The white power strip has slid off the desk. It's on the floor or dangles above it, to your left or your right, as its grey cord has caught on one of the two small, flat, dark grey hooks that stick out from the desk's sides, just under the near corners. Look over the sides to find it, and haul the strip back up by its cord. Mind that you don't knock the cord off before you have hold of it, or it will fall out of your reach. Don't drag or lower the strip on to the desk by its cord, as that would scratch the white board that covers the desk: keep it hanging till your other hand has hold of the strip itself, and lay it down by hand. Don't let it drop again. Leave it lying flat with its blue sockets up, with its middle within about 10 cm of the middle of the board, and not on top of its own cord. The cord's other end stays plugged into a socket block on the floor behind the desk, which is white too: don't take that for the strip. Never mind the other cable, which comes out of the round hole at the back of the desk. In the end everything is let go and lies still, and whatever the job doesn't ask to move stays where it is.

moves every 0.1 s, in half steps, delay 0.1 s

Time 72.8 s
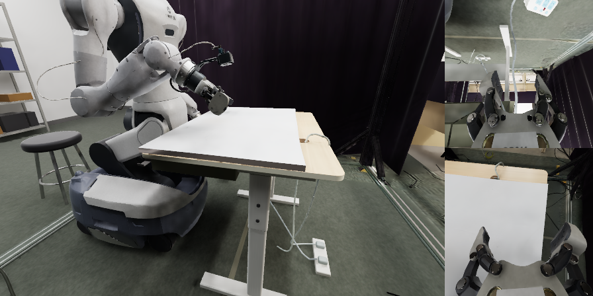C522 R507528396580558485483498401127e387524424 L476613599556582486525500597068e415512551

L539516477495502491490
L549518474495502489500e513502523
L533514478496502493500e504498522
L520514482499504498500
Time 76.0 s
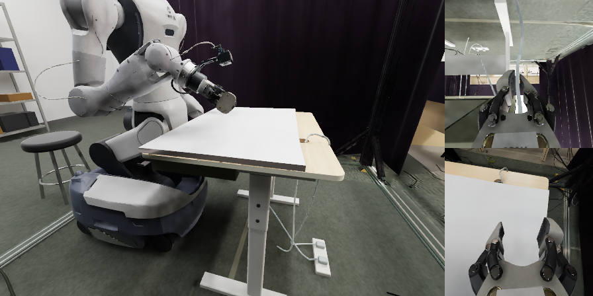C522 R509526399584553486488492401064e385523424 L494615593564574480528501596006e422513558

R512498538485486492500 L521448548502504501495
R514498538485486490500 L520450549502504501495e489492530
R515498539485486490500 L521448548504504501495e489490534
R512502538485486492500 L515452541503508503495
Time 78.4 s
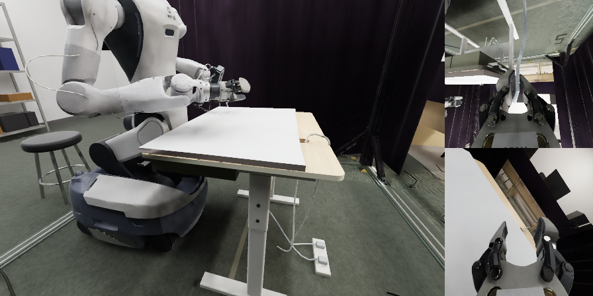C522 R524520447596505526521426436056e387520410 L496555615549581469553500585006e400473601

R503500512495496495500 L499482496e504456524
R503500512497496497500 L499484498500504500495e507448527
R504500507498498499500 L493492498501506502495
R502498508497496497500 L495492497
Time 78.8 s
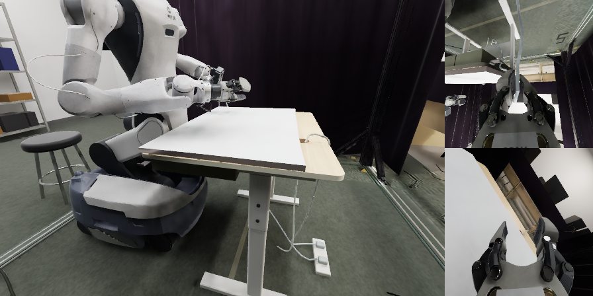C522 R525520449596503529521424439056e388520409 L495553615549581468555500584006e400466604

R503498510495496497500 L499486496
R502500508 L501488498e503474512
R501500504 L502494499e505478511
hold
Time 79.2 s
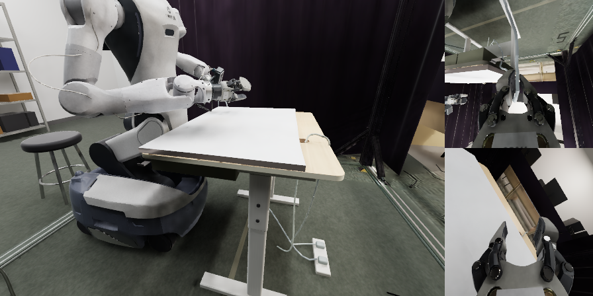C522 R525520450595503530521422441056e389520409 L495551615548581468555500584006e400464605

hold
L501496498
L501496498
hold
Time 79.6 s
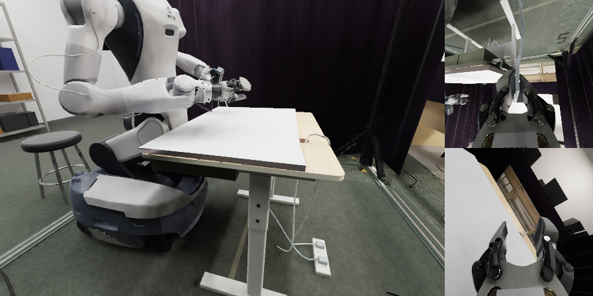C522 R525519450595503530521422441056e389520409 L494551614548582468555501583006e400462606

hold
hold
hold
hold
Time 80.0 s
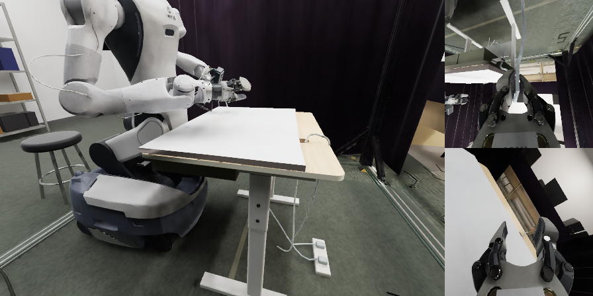C522 R525519450595503530521422441056e389520409 L495551614548581468555500583006e400462606

hold
hold
hold
hold
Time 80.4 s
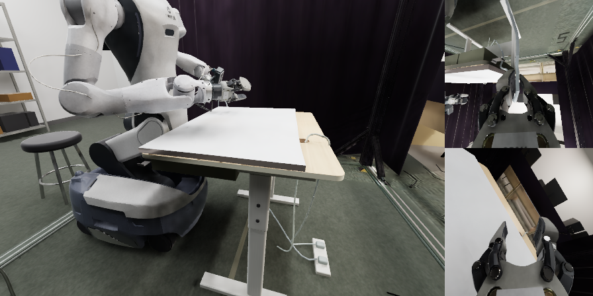C522 R525519450595503530521422441056e389520409 L495551614548581468555500583006e400462606

hold
hold
hold
hold
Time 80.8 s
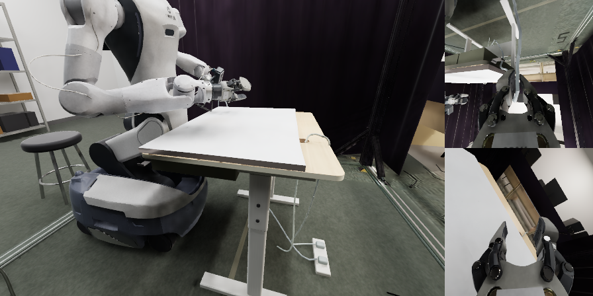C522 R525519450595503530521422441056e389520409 L495551614548581468555500583006e400462606

hold
hold
hold
hold
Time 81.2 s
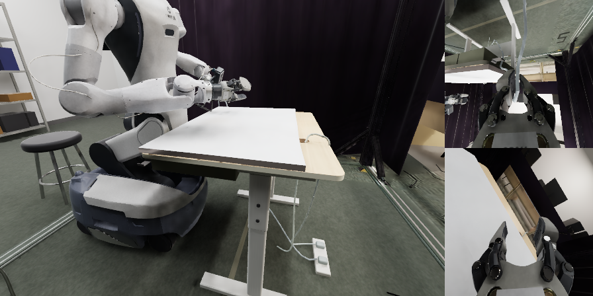C522 R525519450595503530521422441056e389520409 L495551614548581468555500583006e400462606

hold
hold
hold
hold
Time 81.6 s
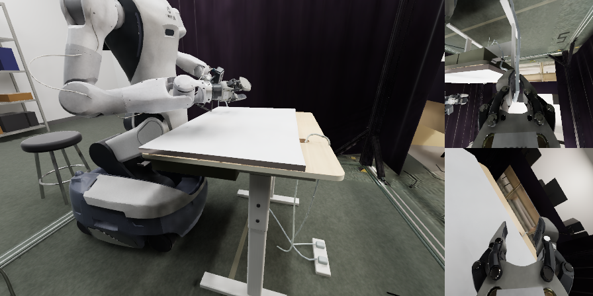C522 R525519450595503530521422441055e389520409 L495551614548581468555500583006e400462606

hold
hold
hold
hold
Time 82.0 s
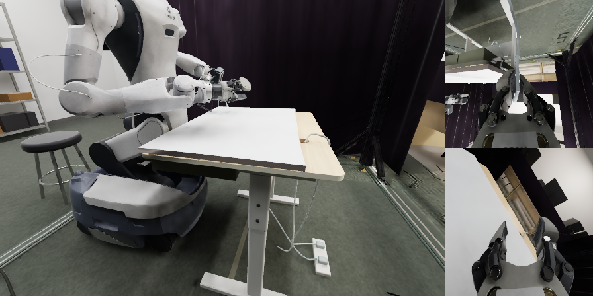C522 R525519450595503530521422441055e389520409 L495551614548581468555500583006e400462606

hold
hold
hold
hold
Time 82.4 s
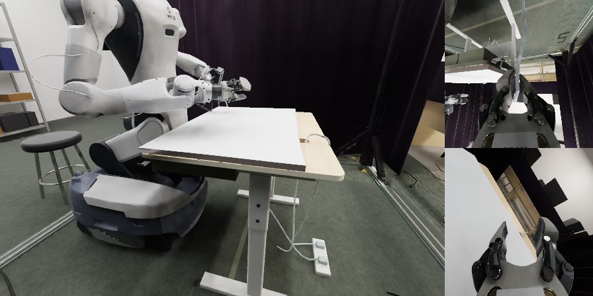C522 R525519450595503530521422441055e389520409 L495551614548581468555500583006e400462606

hold
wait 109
R501500504499498496494 L496498495501502502495
R500500508497496497494 L495496491
R503500518492494494500 L488490480500504500495
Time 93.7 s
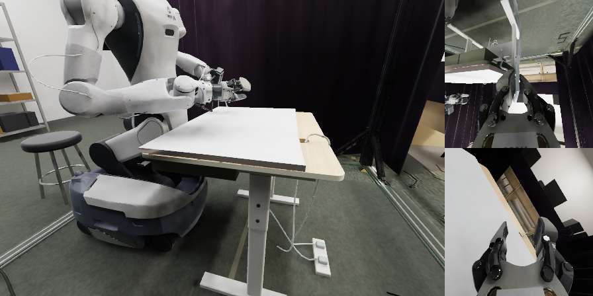C522 R525520451595502531521422442052e389520409 L494551614548582467556501583006e399462606

R503496526489490491500 L482484472502506499495
R501498535487486489500 L470478458502508501495
R503496541484486488500 L465472449501510502495
R504496546482484486500 L462470444501510502495
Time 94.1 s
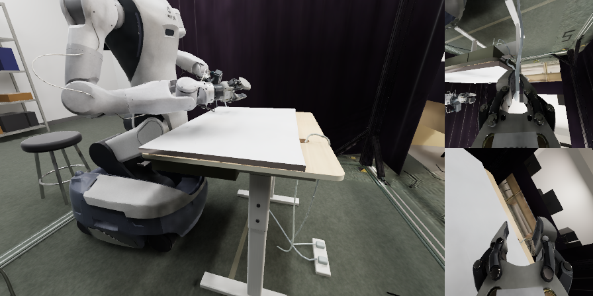C522 R525519457592499539520415450050e392520407 L490547607546582466560500580006e395459604

R503496549481482484500 L462470444501510502495e456492467
R503496549479482483500 L467472441502510501495e457498464
R504498551479482483500 L473472439502510499495
R501496556479480483500 L477476432500512500495
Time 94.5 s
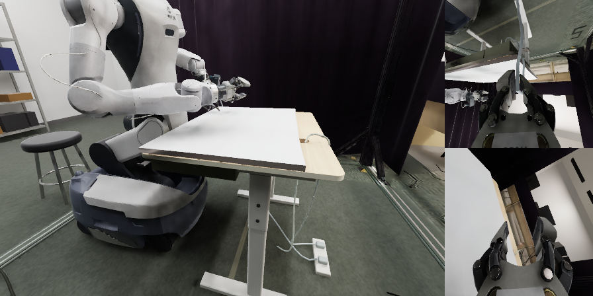C522 R526519467586495550515407466050e398520406 L483541595542583463565501576006e387456598

R500498560479480483500 L478480434501512502495
R500496562479478483500 L487480429502510501495e476508473
R499498565477478484500 L491480428502508501495e478516473
R498496563476478482500 L518474431
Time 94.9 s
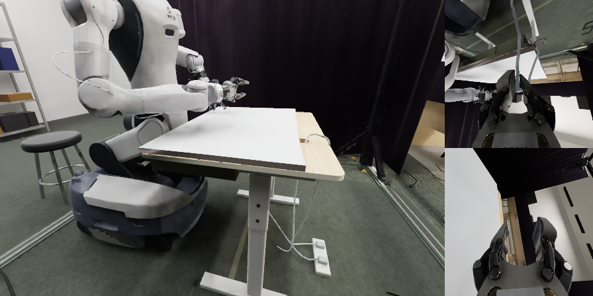C522 R526518479577495564507402483050e405519405 L479538582538584462571500571006e383455594

R495496564478478481500 L537474438501502502495
R498498538486488487500 L528484459e515532508
R497498534487488491500 L534484466501500502495e521548507
R493500543484486488500 L555478464501494502495
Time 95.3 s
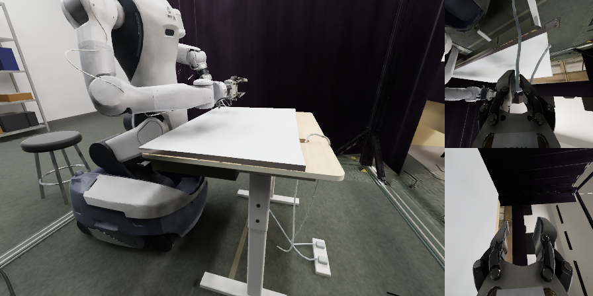C522 R525518489568496573498400497050e412518405 L484534573536586463571501571006e386458596

R495496536487488489500 L547480466
R495498536487488491500 L543484469502500499495e538544517
R495500541484486488500 L554482469503494503495e551554519
R495500535489488491500 L549480468
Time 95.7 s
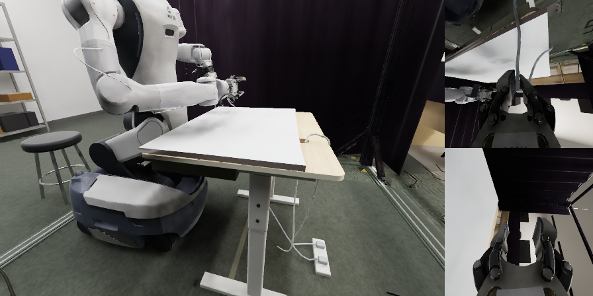C522 R524518497561499579490401507050e417516406 L494531568535587466567501574006e393465600

R495500535489488491500e537482490 L547480468502498499495
R495500543484486488500e546476487 L553480467502494501495
R495500535487488491500 L545480469
R493498535487488489500 L544482471502498501495
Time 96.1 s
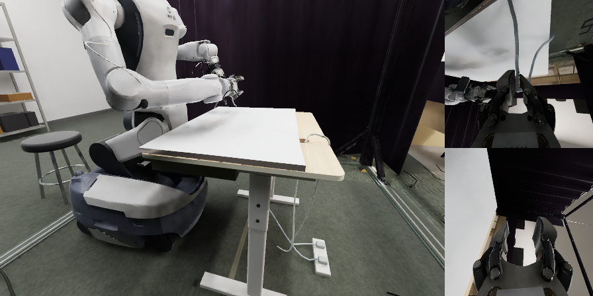C522 R523518505554503584482403514050e425513405 L504527562536588469565501576006e406470606

R489500544484484486500 L554480469503494503495
R493498535489488491500e542474493 L545480473
R495500535487490491500e545468490 L543482476502498501495
R491504542482486486500 L551482474504494505495
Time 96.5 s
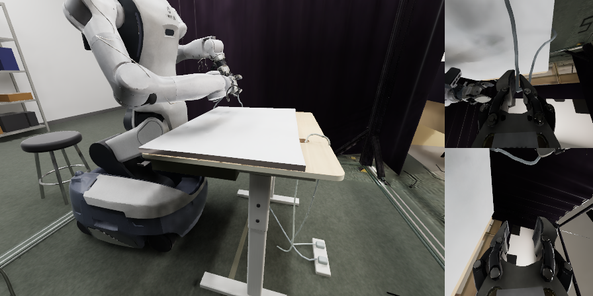C522 R521518512547507588473406521050e431510406 L512523557535589471562501578006e420470611

R486502554481482484500 L559474467503494503495
R486502554482482486500 L560474469504494501495
R488502553482482486500e558454507 L560474469505494503495
R488502549482484486500e561448504 L555474473505494503495
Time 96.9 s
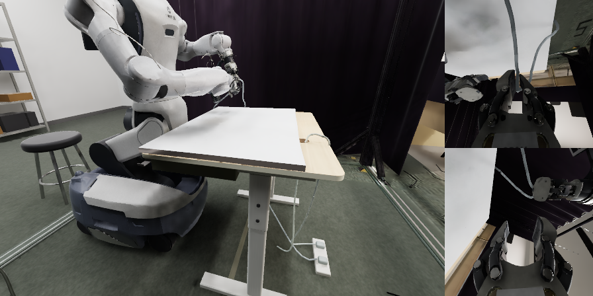C522 R519519522537514592462412529050e439505408 L523519551533591475557502582006e439466615

R491504529485488490500 L539480485
R492502525490492492500 L532486487502498499495
R494504524490492492500 L529488486501496502495
R492500525492492494500e535460505 L532486489502496499495e542482493
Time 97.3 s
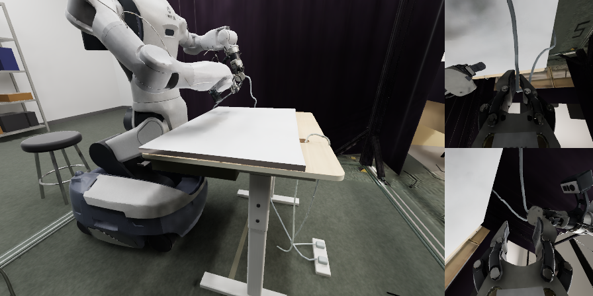C522 R517519529531520593453418534050e447498409 L530516546532592477555502584006e452457615

R496502516495494495500e535458499 L525490493e529504492
R495504512492494494500 L521490492502498499495
R495504512493496496500 L519490493
R497500513495496497500 L518490497502498499495e516518491
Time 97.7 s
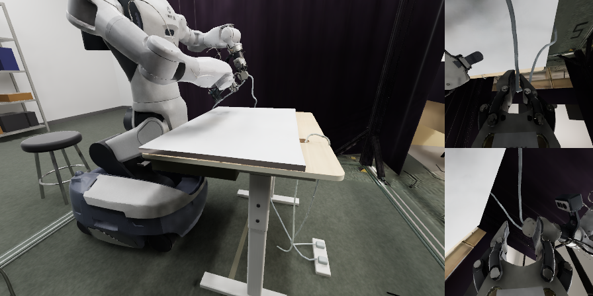C522 R516519533529523593449422535050e453492410 L534515544531593479553501585006e458455614

R497502511497496497500e520474505 L516492498e509544489
R498502509497496497500e521470502 L515492488
R496504507495496497500 L514492492499498498495
R498500509496496499500 L514492496
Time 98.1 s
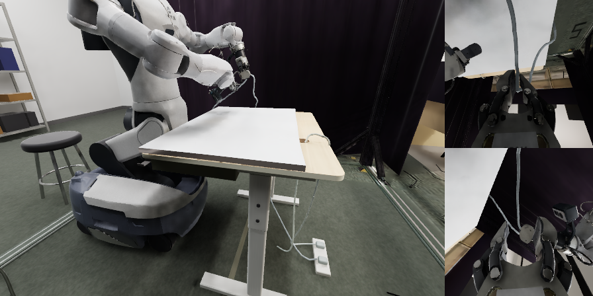C522 R516520535527525593446424536050e455489411 L536513544531593480552501585006e461458613

R497500505 L510494497e506524492
L508496498e502524493
L505498496
L506496500
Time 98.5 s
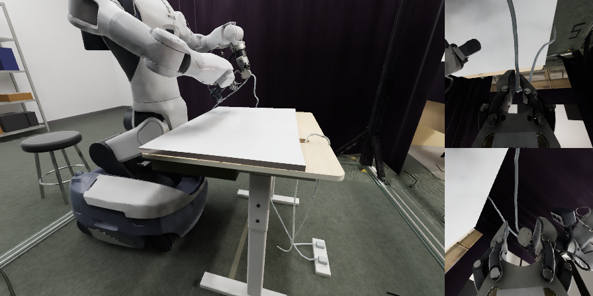C522 R515519536525526593445424536050e456488412 L537513543531593480552501586006e462460612

L504496501
L504496501
L504498501
hold
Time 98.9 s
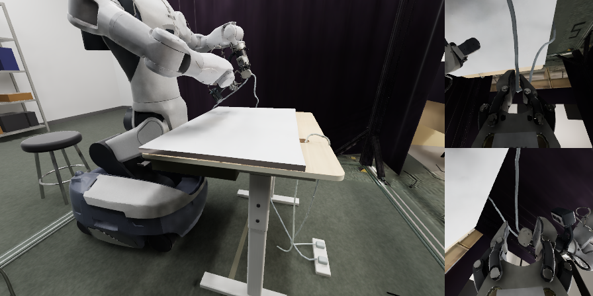C522 R515519536525526593446424536050e456488412 L537513543532593480552501586006e462460612

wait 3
R504504514500502500505
R509510526501502502505
R513518546503502503500
R517522553
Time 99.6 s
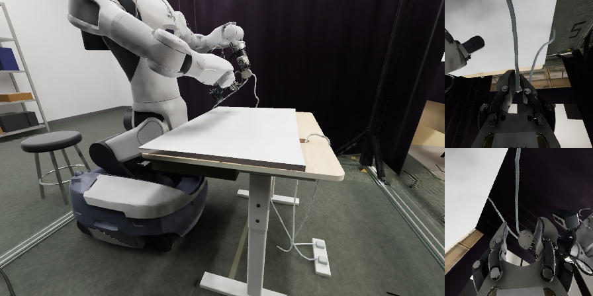C522 R517521539526526593447424537054e457488415 L538513543532593480552501586006e462460612

R509516539e514492544
R510514530501502504500e512490536
R512516530
R510512530
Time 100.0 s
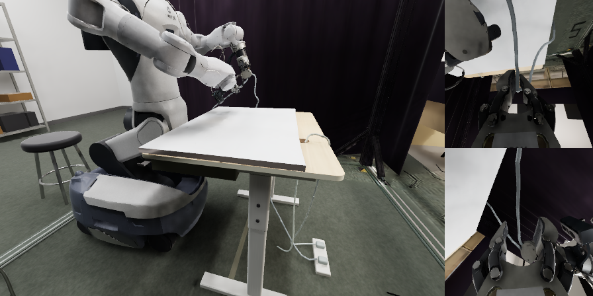C522 R519524547527526593449422537054e459488424 L538513543532593480552501586006e462460612

R505510526501500502500
R505508519
R502506516
R502506514502500501500
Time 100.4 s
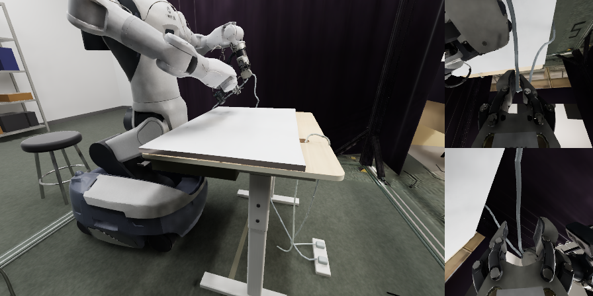C522 R521526552527526593449422537054e459488431 L538513543532593480552501586006e462460612

R502506514
R502506516
R502506516501500502500
R501504510501500502460
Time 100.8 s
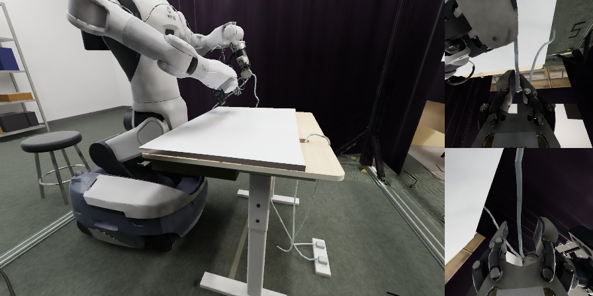C522 R522527554527526593450421536054e459489434 L538513543532593480552501586006e462460612

R499500502502500501460
R498500501502500499460
R498500501500500500476
R499498502500500500491
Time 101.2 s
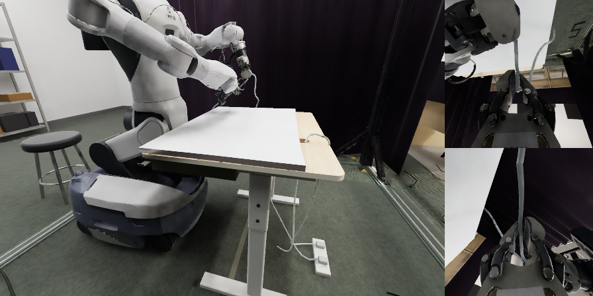C522 R522527555527526593451421536008e459489435 L538513543532593480552500586006e462460612

R499498502500500500494
R499500502500500500494
R499498502500500500494
R501498502
R500500500
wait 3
L500500500500500500540
L500500500500500500540
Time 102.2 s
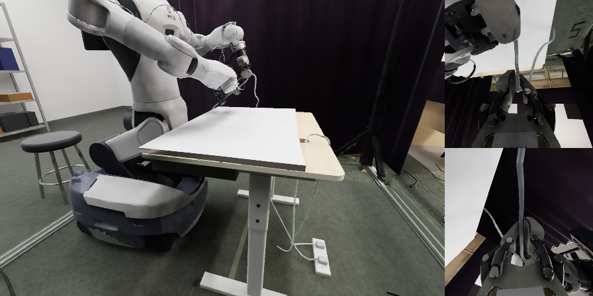C522 R522527555527526593451421536006e459489435 L538513543532593480552500586010e462460612

L496502501501500502531
L496504499501500502512
L496502499
L498502501
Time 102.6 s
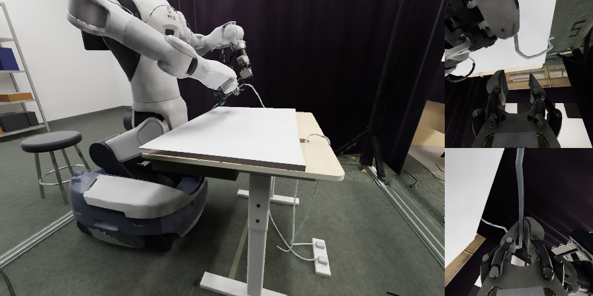C522 R521528555526526593451421536006e459489435 L538512543533592480552500586045e462460612

hold
hold
L493486504502504499500
L489472507505508495500
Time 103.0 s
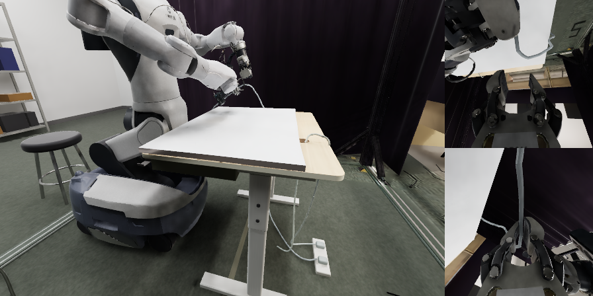C522 R521528555526526593451421536006e459489435 L538512543532593480552501585045e462460612

L483448513511518487500
L476436519514528484500
L481452522516532481500
L487474522514530482500
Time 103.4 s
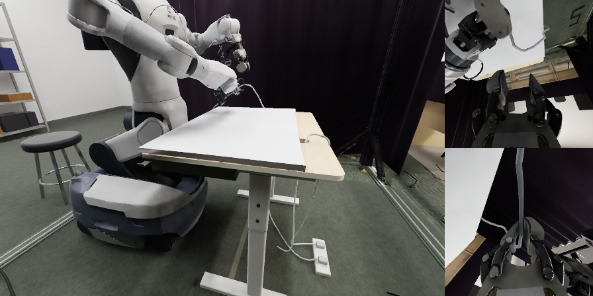C522 R521528555526526593451421536006e459489435 L534503546537591482564489576045e457459614

L485490521514530482500
L487494522514530482500e448514508
L487500520514530482500e446502508
L488500526516532481500
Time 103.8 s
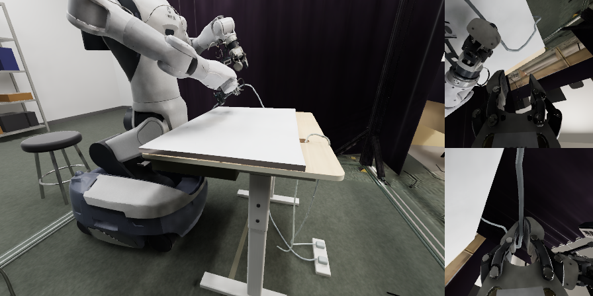C522 R521528555526526593451421536006e459489435 L532500551545588482577472557045e448466614

L486504525514532484500
L488504524514530484500e442512499
L487504522514530482500e439506498
L486506525516530483500
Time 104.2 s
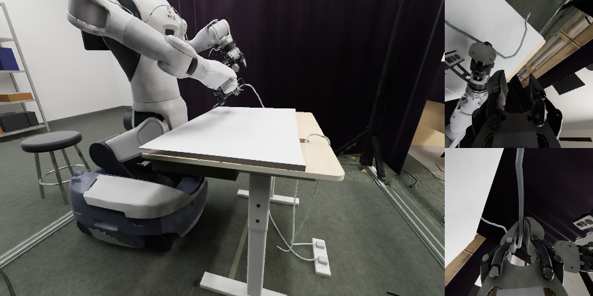C522 R521527555526526593451421536006e459489435 L530501556552583480583456534045e436470613

L485508523516530483500
L487506522514530482500
L487506520512530484500e441502489
L489504520514530484500e442454508
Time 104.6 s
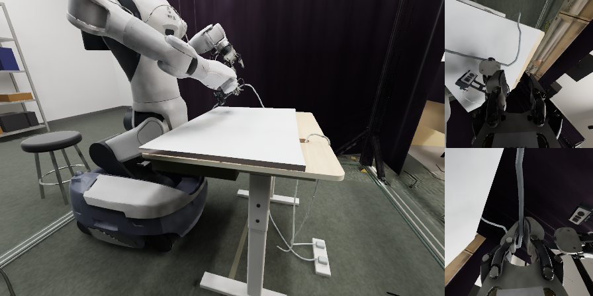C522 R521527555527526593451421536006e459489435 L528502560558578477581442509045e424474610

L484510525517532485500
L482512526517532485500
L482514524515528486500
L483514521514528484500e456428506
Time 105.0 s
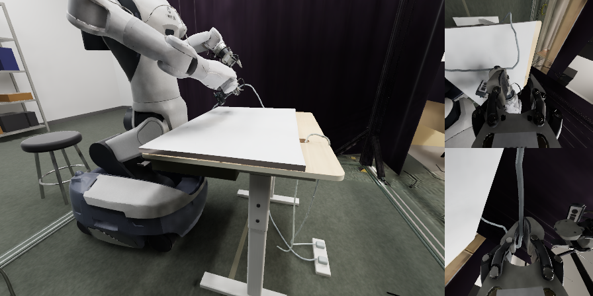C522 R521527555527526593451421536006e459489435 L526503564562573471571432483045e413467610

L481516520517530485500e462430504
L477522523519532486500
L480520518515530486500
L478524518515530486500e471500485
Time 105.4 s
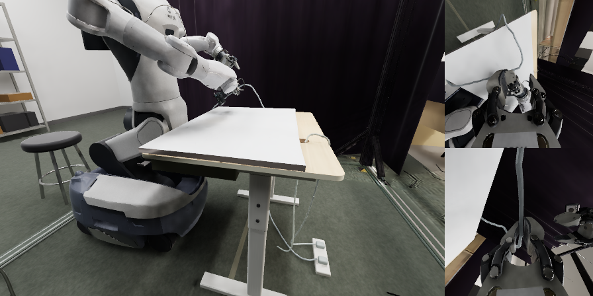C522 R521527555527526593451421536006e459489435 L523505567564568464555427460045e406457610

L479524514517530485500e472518481
L482522509514528484500
L478524504514530484500
L474530505514530484500e478524481
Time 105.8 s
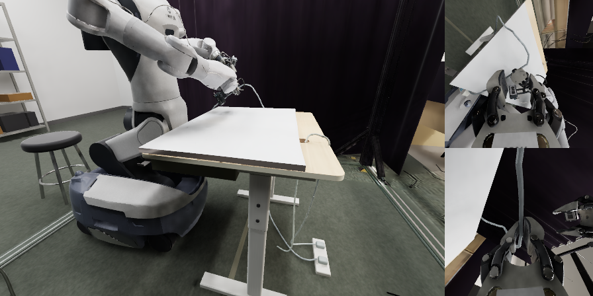C522 R521527555527526593451421536006e459489435 L519509569564564457533427440045e401457608

L472534504515530486500e477540477
L477530498512530484500
L476532494514530484500
L472538495514530484500e483538476
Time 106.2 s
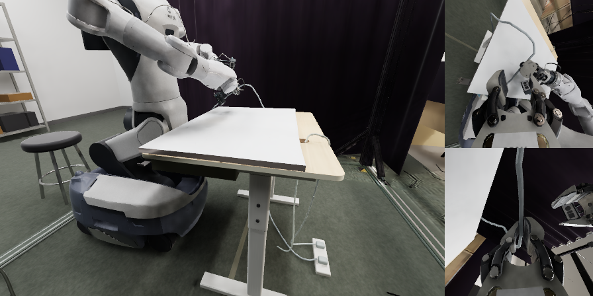C522 R521527555527526593451421536006e459489435 L514515568561561450509432427045e397461605

L469538494514530484500e481550470
L477534492512528482500
L475536490514530484500
L471538493514530484500e493530481
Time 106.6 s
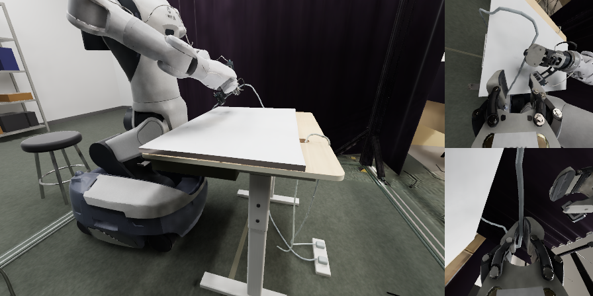C522 R521527555527526593451421536006e459489435 L508522567556560443482442421045e395467601

L473534493512530484500e494536477
L480528495511524487500
L484522496509518489500
L486518495506514492500
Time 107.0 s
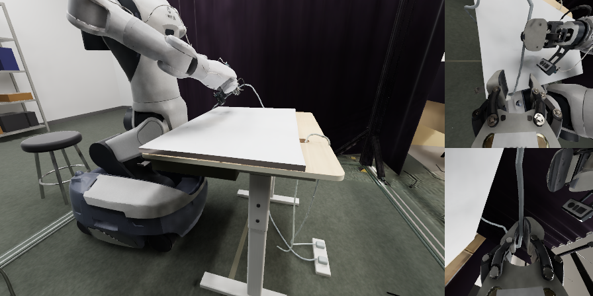C522 R521527555527526593451421536006e459489435 L502529565551560438460452421045e394471598

L489516497506514492500
L491514498506512492500
L493512498505508495500
L493510498503508497500
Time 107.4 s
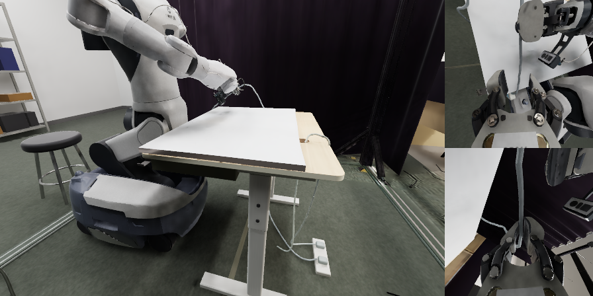C522 R521527555527526593451421536006e459489435 L500532565548560436450459424045e394473597

L495508497501506498500
L496508499503506497500
L493510498505508495500
L494508500503506495500
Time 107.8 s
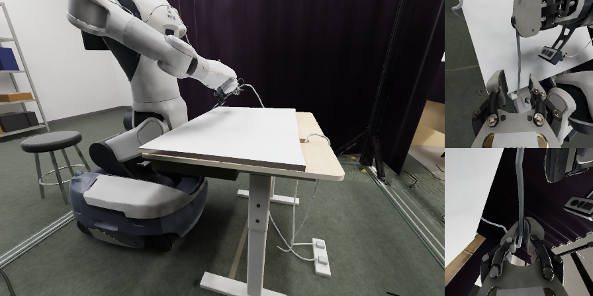C522 R521527555527526593451421536006e459489435 L499533564546560435445462425045e394474597

L498504501
Le504494507
Le502492508
hold
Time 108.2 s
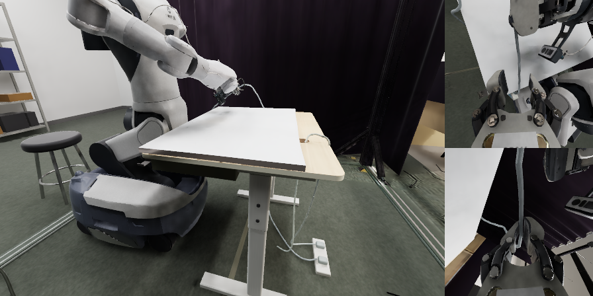C522 R521527555527526593451421536006e459489435 L498534564546560435443463426046e394474596

hold
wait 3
L507510488501500502509
L515518477501500502509
L520522468500502500506
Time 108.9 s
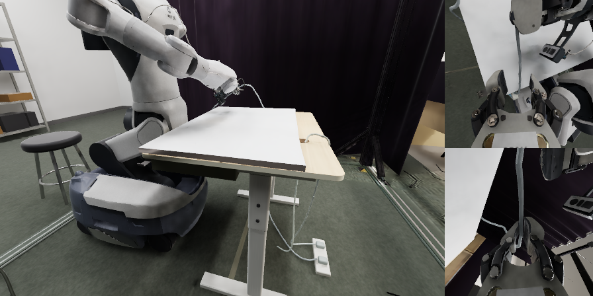C522 R521527555527526593451421536006e459489435 L499535563546561435444463426051e395474597

L521522469
L517518472e520508511
L515514477e518500514
L510512483
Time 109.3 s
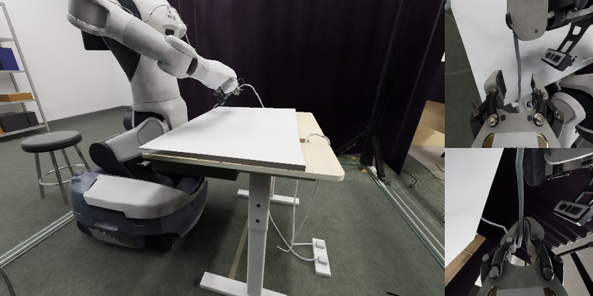C522 R521527555527526593451421536006e459489435 L503540558546561435444463426054e398478597

L508510485
L507508488
L508506490
L508506492
